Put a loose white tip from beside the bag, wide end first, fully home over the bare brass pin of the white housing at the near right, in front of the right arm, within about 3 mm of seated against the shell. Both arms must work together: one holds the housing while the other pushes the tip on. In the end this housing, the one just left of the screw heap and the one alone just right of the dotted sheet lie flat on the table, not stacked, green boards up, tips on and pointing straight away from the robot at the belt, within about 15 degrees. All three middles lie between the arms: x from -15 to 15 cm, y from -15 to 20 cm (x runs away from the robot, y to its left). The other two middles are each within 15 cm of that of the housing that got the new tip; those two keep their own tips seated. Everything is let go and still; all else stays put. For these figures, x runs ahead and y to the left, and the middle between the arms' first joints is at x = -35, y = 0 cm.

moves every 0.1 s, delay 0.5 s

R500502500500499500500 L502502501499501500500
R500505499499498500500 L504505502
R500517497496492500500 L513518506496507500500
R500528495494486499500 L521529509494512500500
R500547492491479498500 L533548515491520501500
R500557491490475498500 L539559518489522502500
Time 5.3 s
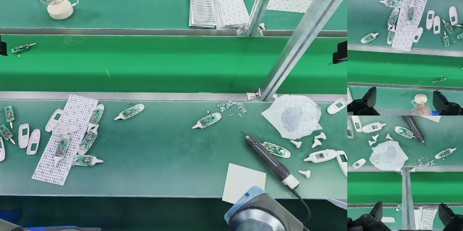C564 R589590324498588548400498500088 L411586326500586551400500500087

R500567490488472497460 L545569520488525503462
R500569490489471496460 L545571520487525504462
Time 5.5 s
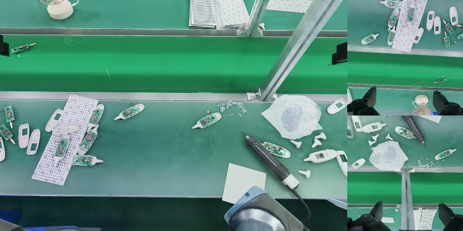C564 R589592324497589546400498497088 L413588327501587549400500502087

R500570489489470494460 L545573520488526505464
R500570489490470493472 L545573521488526506479
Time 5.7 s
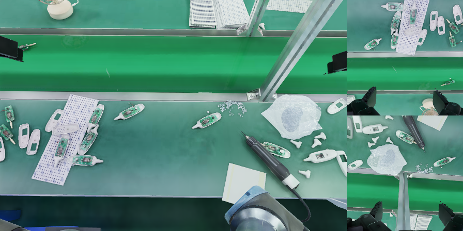C564 R589599322492591541401499485088 L418596329506590544401500513087

R500570489490470492486 L545573521489526507494
R500570490491471492500 L545573521490526508500
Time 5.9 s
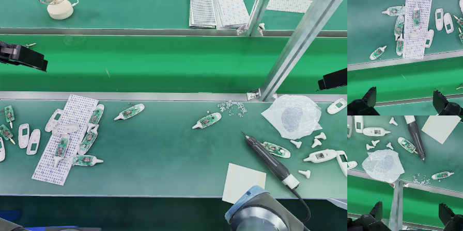C564 R589611321487594532405498468088 L426608333511593535404500528086

R501570490492471491500 L544574520491526509500
R501570490493472490500 L543574520491525509500
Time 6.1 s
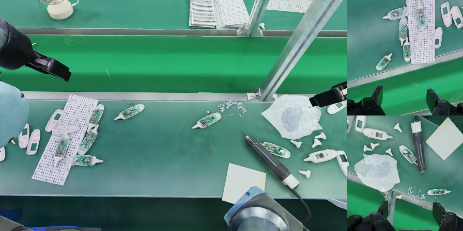C564 R589624318485596523413499450058 L434621337513596526410500544055

R501568491495476491500 L537570517493521508500
R500565493496480493500 L531567515495517507500
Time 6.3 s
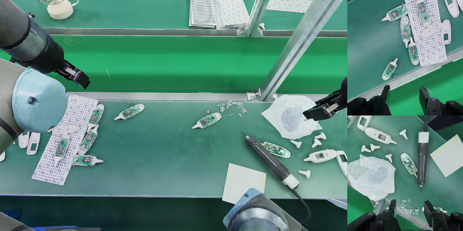C564 R589637316487598514424499435045 L443635341512598517419500558049

R500553496498488496500 L518554509498511505500
R500543498499493497500 L509545505498506503500
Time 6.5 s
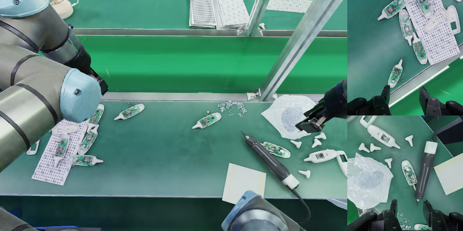C564 R590653314492600505441499419044 L453652345508599507432500574049

R500524499 L502525502
R499514499 L501515500
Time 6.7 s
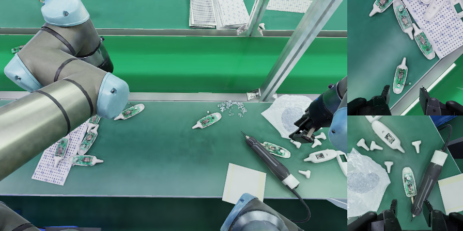C564 R590663313496600502452500413044 L458662348504600502441501581049

R500503500 L501504500
R500502500 L500502500
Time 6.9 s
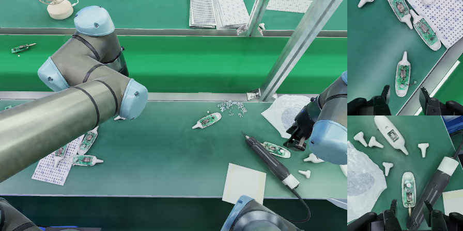C564 R590675312499600500461500408044 L463675350500600500448500586049

hold
hold
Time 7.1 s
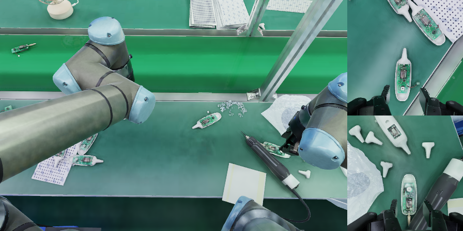C564 R590680312500600500462500408044 L463679350500600500449500586049

hold
R501502499 L499502499
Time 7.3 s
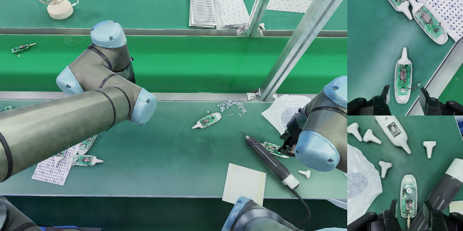C564 R590680312500600500462500407044 L463680350500600500449500586049

R503505499 L498504498
R507514497 L493513495
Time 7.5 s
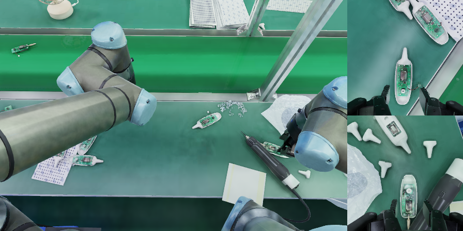C564 R590681312500600500462500407044 L463680350500600500449500586049

R510521496 L490521493
R509526496 L490528493
R506527497 L494528495
R502522498 L497522498
R501516499 L498516499
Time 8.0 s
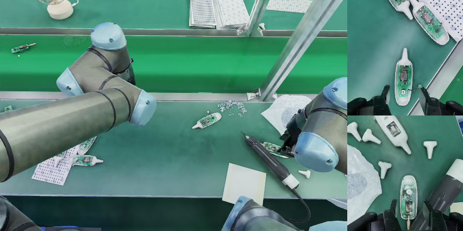C564 R591682311501600500462500407044 L462682350500600500449500586049

R500507500 L499508500
R500503500 L499504499
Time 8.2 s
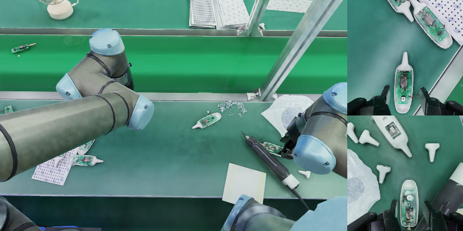C564 R593687311501600500462500407044 L460686348500600500449500586049

R500500499500500501460 L500500499500500500460
R500499500500500501460 L500499499500500500460
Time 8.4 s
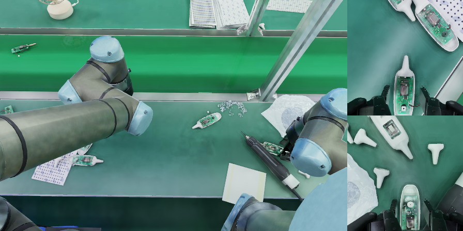C564 R593691310500600500462500407044 L460691348500600500449500586049

R500499500500500500460 L500499500500500500460
R500499501500500500466 L500499500500500500465
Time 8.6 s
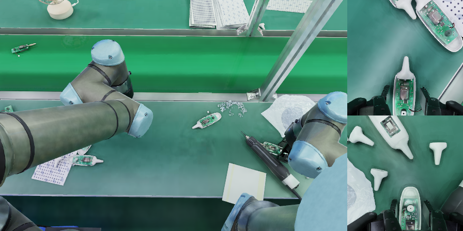C564 R593693310500600500462500407044 L460693348500600500449500586049

R500499500500500500466 L500499500500500500465
R500500500500500500466 L500499500501500500465
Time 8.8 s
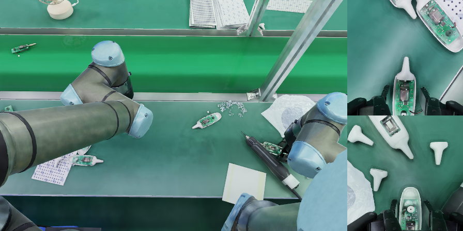C564 R593693310500600500462500407044 L459693348500600500449500586048

hold
hold
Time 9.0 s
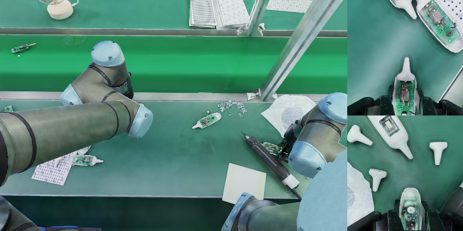C564 R593693310500600500462500407034 L459693348500600500449500586035

hold
hold
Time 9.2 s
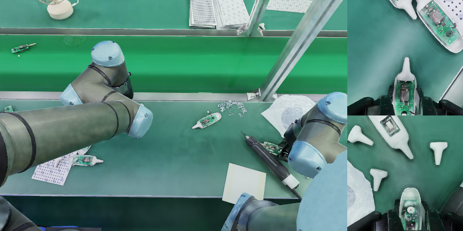C564 R593693310500600500462500407034 L459693348500600500449500586035

hold
hold
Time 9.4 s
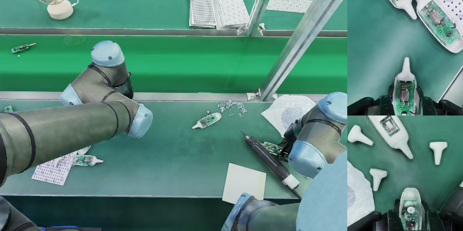C564 R593693310500600500462500407034 L459693348500600500449500586035

R501500501 L500497500
R502500502 L500494500
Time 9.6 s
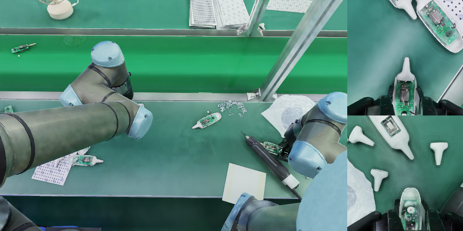C564 R593693310500600500462500407034 L459693348500600500449500586035

R506499505 L500485500
R509497507 L500478501
R508487506 L500478501
R505478503 L499483501500501500490
R502467501 L496491501500503500490
R502462501 L494495501500505500490
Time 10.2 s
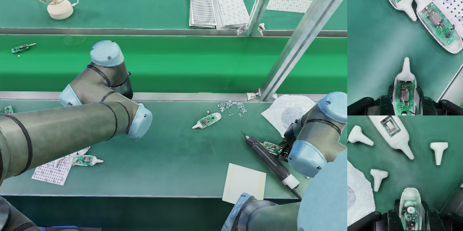C564 R594693311500600500462500407034 L459691347500600500449500586035

R495464501501502500490 L492499500500507500490
R489470501501504500490 L491500500500509500490
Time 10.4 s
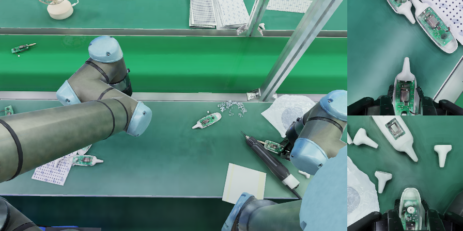C564 R595692312500600499462499407034 L459686347500600500449500586035

R468483499500511500490 L491501500500512500490
R452492498500517500490 L492500500500513500490
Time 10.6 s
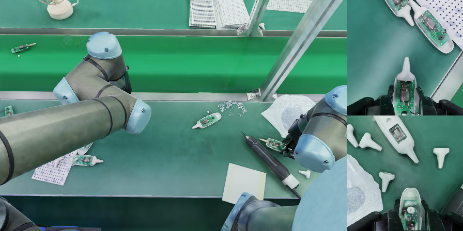C564 R596685312500600499462499407034 L459684348500600500451500587035

R432498496500524500490 L495500500500516500490
R424499495500527500490 L496500500500517500490
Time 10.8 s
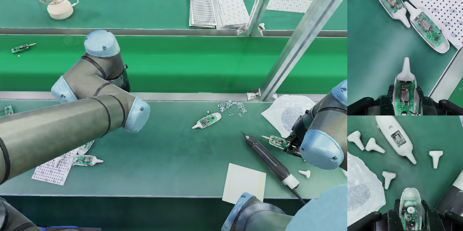C564 R595678312500600500461500408034 L457684348500600500455500589035

R417499494500529500490 L498501499499519500490
R417500494500529500490 L498501499499520500490
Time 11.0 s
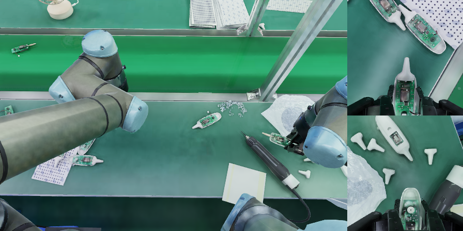C564 R591676312500600500457500410034 L456684348500600500460500592035

R417499495500529499490 L499501500500521500490
R417499496500529499490 L500500501500521500490
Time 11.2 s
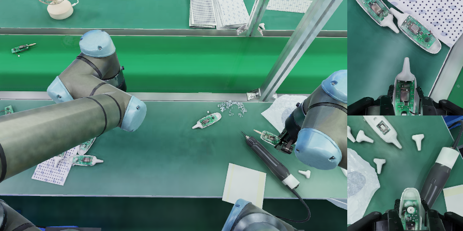C564 R580675311500600500445500417034 L455684348500600500469500595035

R417502496500529499490 L500500501500521500490
R417506496501529500490 L500501499500521500490
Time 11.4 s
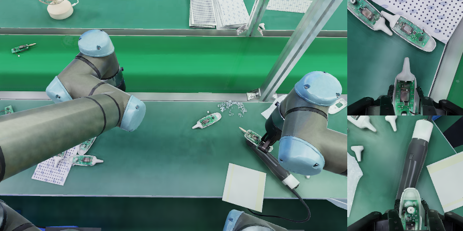C564 R564675310499600499430499428034 L455684348500600500480500598035

R419515495501528500490 L500501500500521500490
R422521495500527500490 L500501500500520500490
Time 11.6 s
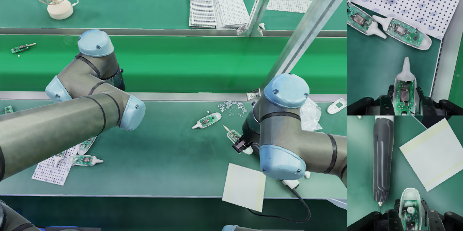C564 R549675309500600499418499443034 L454684348500600500494500600035

R438528496500522500490 L500500500500521500490
R453530498500517500490 L500500500500521500490
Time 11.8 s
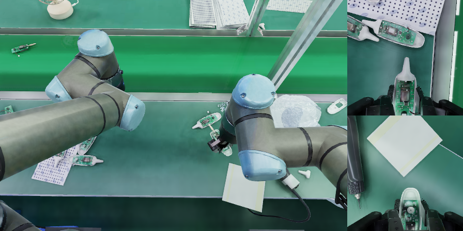C564 R533675308500600499409500459034 L454684348500600500507500600035

R475529499500509500490 L500500500500521500490
R488525500500504500490 L500501500500521501490
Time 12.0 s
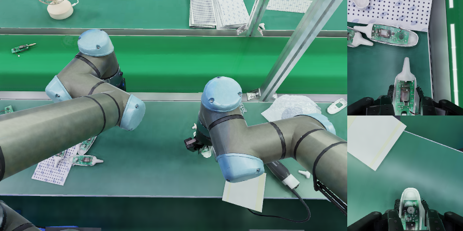C564 R518677307500600500403500476034 L454684348500600500521500598035

R498515501 L500500501500521500490
R499509500 L500500500500521500490
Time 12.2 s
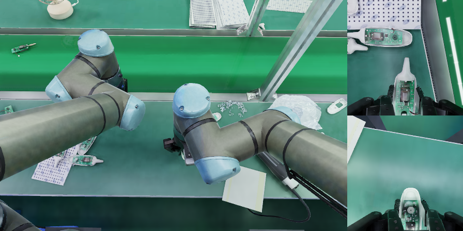C564 R505682306500600500400500492034 L454684348500600500533500594035

R499503501500500500516 L500500500500521500490
R500502500500500500516 L500501500500521500490
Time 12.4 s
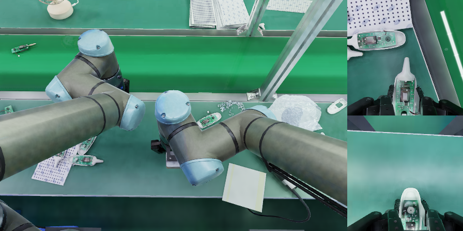C564 R499688306500600500400500500034 L454684348500600500546500589035

R500500500500500500516 L500501500500521500490
R500499500500500500511 L500501500500521500490
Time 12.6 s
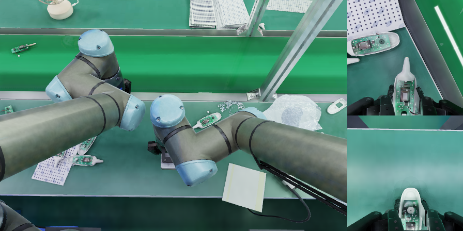C564 R499692306500600500400500500034 L454684348500600500557500582035

R500488501 L500501500500521500490
R500478501 L500501500500521500490
